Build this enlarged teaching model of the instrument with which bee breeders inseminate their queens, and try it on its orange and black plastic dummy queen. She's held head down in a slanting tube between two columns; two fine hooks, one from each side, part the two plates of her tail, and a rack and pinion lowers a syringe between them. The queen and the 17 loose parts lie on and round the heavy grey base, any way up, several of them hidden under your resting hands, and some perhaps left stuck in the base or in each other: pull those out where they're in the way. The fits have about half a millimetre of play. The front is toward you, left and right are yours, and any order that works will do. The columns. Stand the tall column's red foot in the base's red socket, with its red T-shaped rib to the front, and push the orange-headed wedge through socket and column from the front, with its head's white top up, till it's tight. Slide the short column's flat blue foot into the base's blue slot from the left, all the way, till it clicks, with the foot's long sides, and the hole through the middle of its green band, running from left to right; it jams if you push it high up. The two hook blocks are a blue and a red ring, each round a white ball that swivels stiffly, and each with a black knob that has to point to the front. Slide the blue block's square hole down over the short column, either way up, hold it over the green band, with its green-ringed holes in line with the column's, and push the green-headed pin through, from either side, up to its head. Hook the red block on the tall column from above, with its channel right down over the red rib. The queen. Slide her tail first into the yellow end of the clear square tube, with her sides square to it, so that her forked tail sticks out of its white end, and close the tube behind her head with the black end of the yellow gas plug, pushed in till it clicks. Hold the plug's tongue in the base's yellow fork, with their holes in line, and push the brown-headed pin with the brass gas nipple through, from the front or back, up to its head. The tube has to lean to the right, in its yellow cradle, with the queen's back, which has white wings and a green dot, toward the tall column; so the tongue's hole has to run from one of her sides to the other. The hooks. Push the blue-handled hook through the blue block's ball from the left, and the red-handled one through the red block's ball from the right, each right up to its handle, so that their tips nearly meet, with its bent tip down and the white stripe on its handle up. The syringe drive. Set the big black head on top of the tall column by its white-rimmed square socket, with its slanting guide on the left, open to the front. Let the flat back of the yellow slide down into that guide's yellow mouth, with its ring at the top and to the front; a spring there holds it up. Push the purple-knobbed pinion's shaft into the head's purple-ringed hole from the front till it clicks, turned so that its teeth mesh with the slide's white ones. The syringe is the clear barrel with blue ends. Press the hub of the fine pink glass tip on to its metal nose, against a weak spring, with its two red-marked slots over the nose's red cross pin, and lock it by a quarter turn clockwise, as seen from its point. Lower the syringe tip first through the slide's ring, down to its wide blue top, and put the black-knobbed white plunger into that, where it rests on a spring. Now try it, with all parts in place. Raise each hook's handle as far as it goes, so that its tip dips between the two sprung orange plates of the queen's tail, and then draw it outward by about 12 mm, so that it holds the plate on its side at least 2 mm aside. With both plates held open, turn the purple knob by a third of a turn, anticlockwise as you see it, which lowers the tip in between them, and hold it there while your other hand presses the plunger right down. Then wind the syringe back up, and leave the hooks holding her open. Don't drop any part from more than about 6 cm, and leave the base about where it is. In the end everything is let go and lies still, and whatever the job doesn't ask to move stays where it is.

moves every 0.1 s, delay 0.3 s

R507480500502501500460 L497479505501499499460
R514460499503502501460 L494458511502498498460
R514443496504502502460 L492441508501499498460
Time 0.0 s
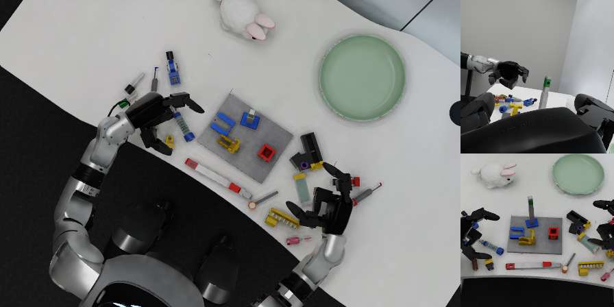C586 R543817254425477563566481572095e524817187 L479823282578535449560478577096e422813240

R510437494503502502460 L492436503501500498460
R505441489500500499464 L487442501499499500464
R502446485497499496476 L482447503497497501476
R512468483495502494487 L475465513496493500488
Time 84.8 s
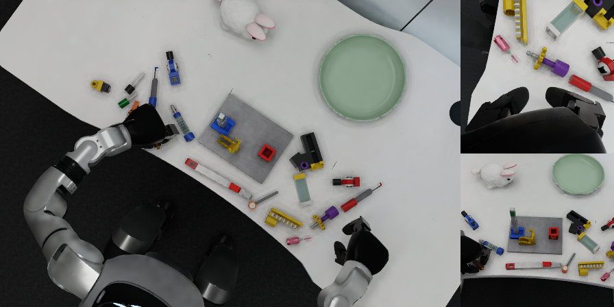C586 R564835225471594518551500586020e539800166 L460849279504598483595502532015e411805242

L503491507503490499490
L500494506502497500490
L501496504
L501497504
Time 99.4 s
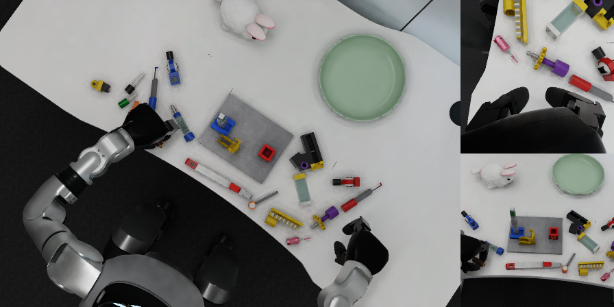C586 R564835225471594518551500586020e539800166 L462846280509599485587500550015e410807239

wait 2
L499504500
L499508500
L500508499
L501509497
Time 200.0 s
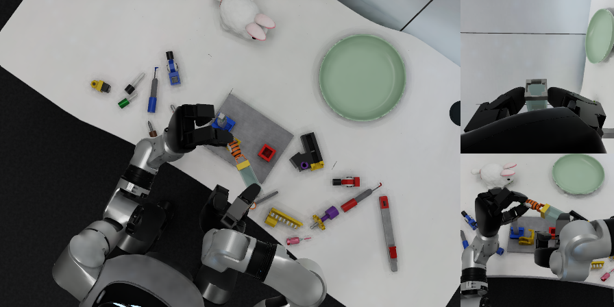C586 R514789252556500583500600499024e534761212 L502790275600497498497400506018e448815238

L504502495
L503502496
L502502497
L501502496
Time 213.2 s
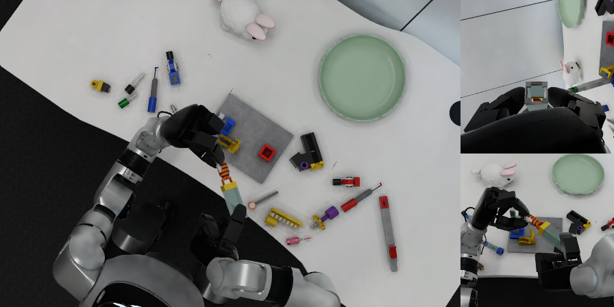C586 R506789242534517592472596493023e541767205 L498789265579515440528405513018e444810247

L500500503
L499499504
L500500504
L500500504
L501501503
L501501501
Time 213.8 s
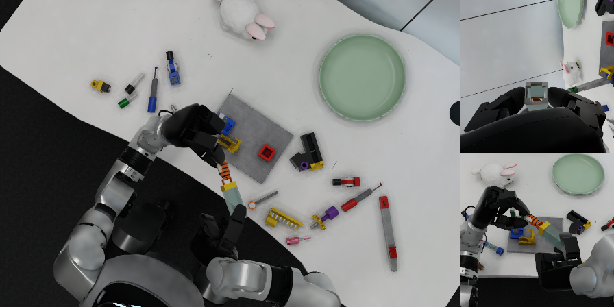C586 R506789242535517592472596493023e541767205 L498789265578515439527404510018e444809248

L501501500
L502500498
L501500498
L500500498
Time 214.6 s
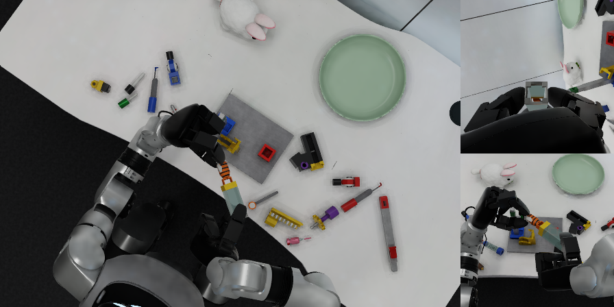C586 R506789242535517592472596493023e541767205 L498789265579515440527405512018e444810247

L501500494
L502499493
L503500493
L504500493
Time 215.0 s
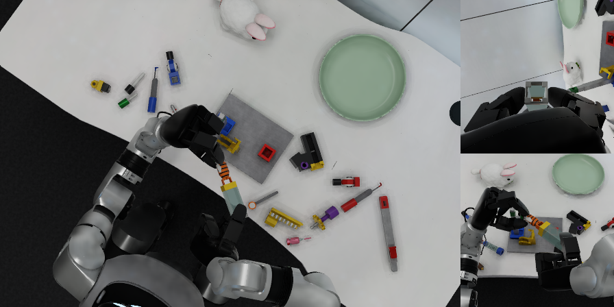C586 R506789242535517592472596493023e541767205 L498789265579515441527405513018e443811246

L504501493
L504501493
L504501493
L503502494
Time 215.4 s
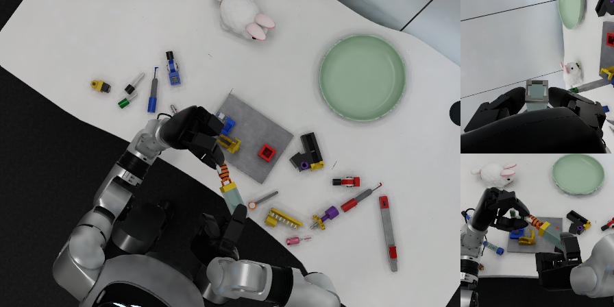C586 R507789242535517592472596493023e541767204 L498789264580513441526404514018e443811246

L502502494
L502502495
L502502495
L502502496
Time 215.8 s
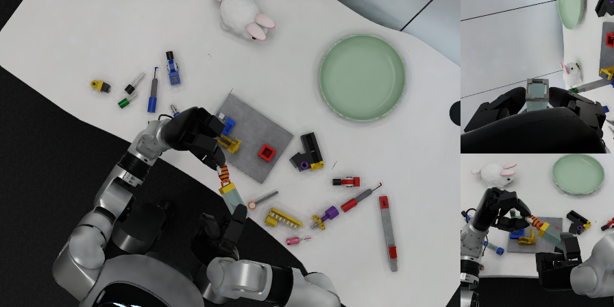C586 R507789242535517592473596493023e541767204 L498789263580513441526404513018e443811245

L502502496
L502502496
L502502496
L502502496
L502502496
L502502496
L502502496
L502502496
L501502499
L499502503
L499502502
L498502504
L497502507
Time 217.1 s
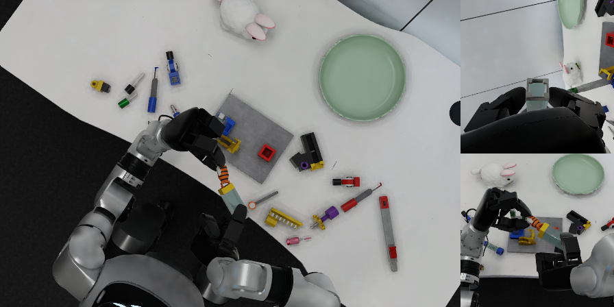C586 R507789242535517592473596493023e541767205 L499789263579514440526404512018e444811246

L497502508
L496503510
L496503511498499502490
L496501512497498501490
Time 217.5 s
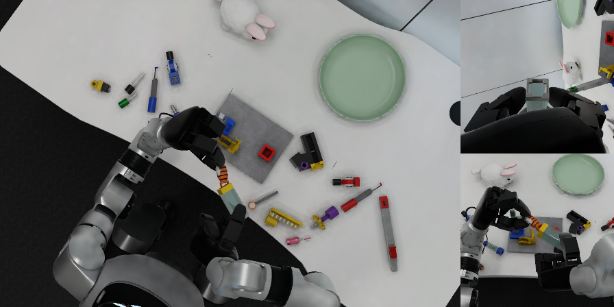C586 R506789242534517592472596493023e541767205 L498788263578515439526404510018e444810247

L497499510497498500490
L497499508498498500490
L497499508498497500490
L497499508498497500490
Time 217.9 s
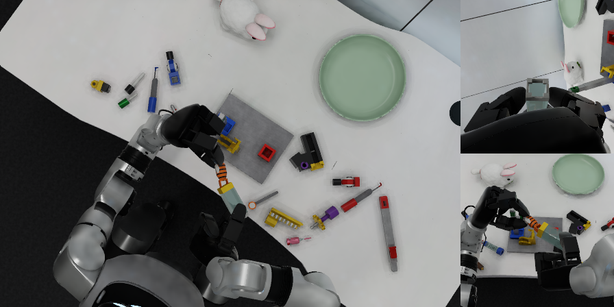C586 R506789242535516592472596494023e541767205 L498790264576516438528404509018e444808248

L497499508497497501490
L497499508497497501490
L498499507497497500490
L499500505
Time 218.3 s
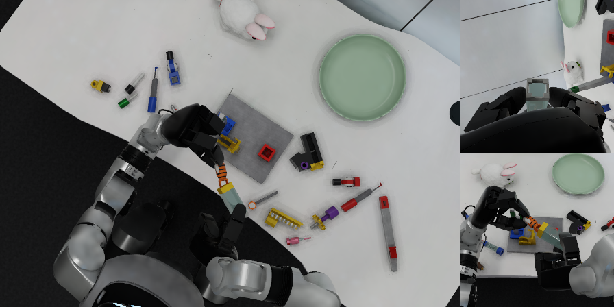C586 R506789242535516592472596494023e541767205 L498789265577517438528404509018e444808249

L499500504
L500502500
L501502498
L501501498
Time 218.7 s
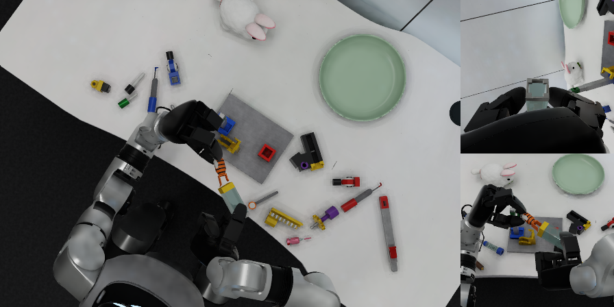C586 R506789242535516592472596494023e541767205 L497789267579514440527405513018e444808249

L501501498
L501501498
hold
hold
hold
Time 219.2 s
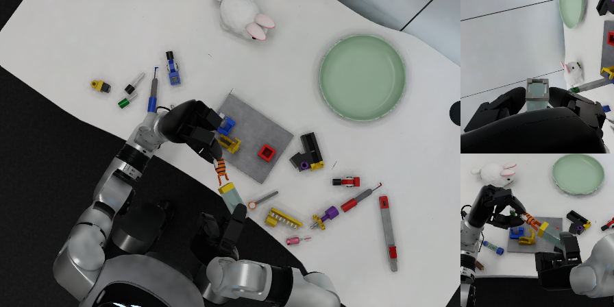C586 R506789242535516592472596494023e541767205 L497789267578515440527405512018e444808249

hold
R499497503501500498490 L497496503502498498490
R497495505502500496490 L494493506504495496490
R497493507503501495490 L492490508505493495490
R498493508502501495490 L492488509506492495490
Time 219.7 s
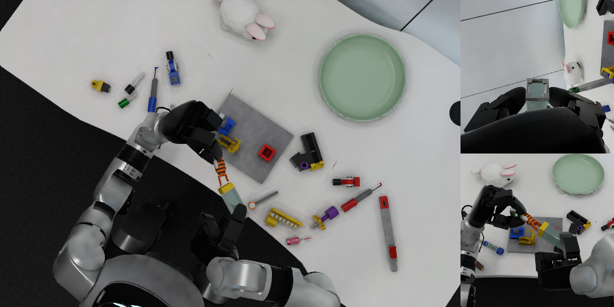C586 R506789242534516593473596494023e540766205 L497789266578515440528405512018e444808249

R498493508502502496490 L491489508507492495490
R498493508503502495490 L491490508506492495490
R498493508503501495490 L491490508506493494490
R498493508503501495490 L491490508506493494490
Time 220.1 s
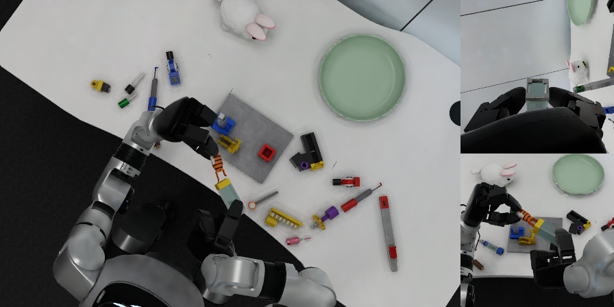C586 R505786245535511593478598497023e538763208 L495786269584514447521403508018e443808249

R498492509503501495490 L491490508506492495490
R498492509503501494490 L491490509506492495490
R498492509504502495490e492487502 L491489508506492494490
R499491509504502494490e492486501 L491491508505492494490
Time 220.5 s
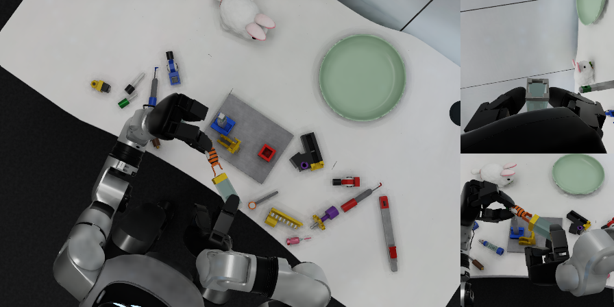C586 R503784247536507593484599499023e535760210 L492783272589512455515401503018e443808249

R500494507503502497490 L494494505503495496490
R501498504 L497496502502498498490
R501498502 L499497500
R501498502 L500497500
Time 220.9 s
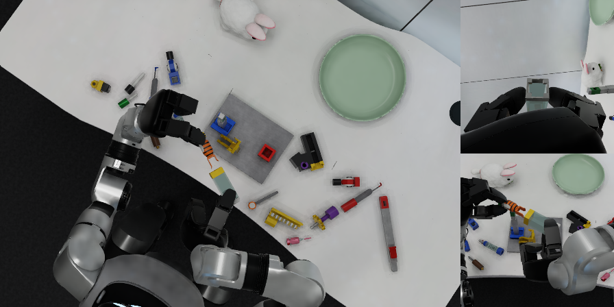C586 R502782250537502593490600502023e533757211 L489781274593509464509400499018e442808250

R501498502 L500497500
R500497502 L500498501
R500498501
hold
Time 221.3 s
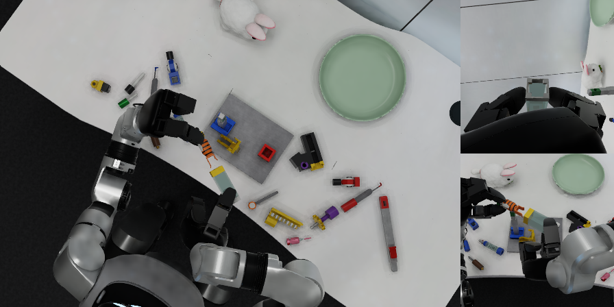C586 R502782250538501593490599502023e532756211 L489780274593509464508400498018e443808250

hold
hold
L499500499501496500490
L498500497502493500490
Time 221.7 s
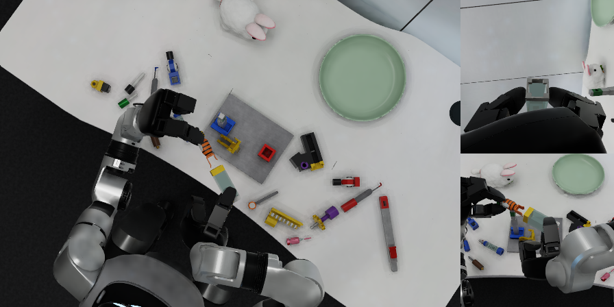C586 R502781250538501593490599503023e532756211 L489780274593508464508400498018e443808249

L497500496502491499490
L497500497502490499490
L499500497501493499490
L500500497501497500490
L502501496
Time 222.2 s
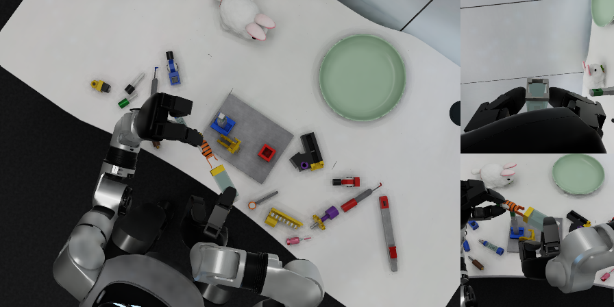C586 R502781250538501593490599503023e532756211 L489780273596508473507400497018e443811246

L502502495
L502502496
L502502497
L502503498
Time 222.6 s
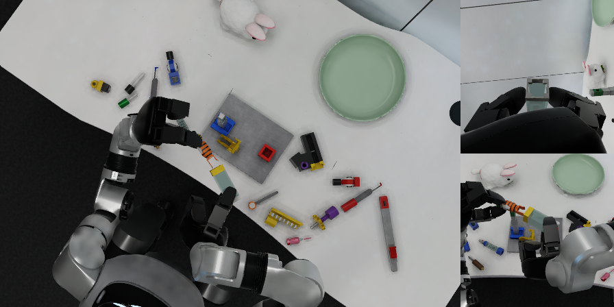C586 R502781250538501593490599503023e532756211 L489780272597507476507400496018e443812244

L501503498
L501502498
L501502498
hold
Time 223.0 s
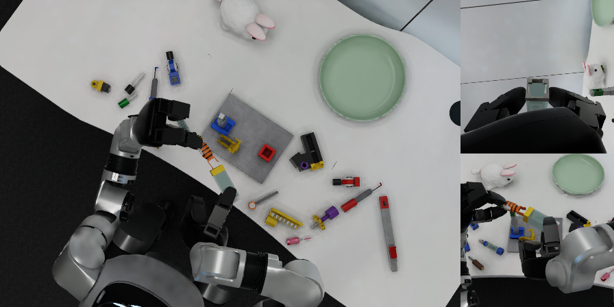C586 R502781250538501593490599503023e532756211 L489780272597508476507400496018e443813244

hold
hold
hold
hold
